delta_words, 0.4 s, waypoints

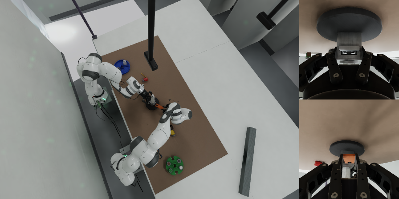R 138 1360 345, -57 75 35, -50 2 -86, 29. L 26 1392 424, 66 56 -50, 60 1 80, 55. Camera 1453, 0 95 31, 100 0 0

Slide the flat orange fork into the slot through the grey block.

R left 4 away 8 tipnear 1 ccw 4 tipleft 1 close 29 L left 1 tipaway 0 close 40
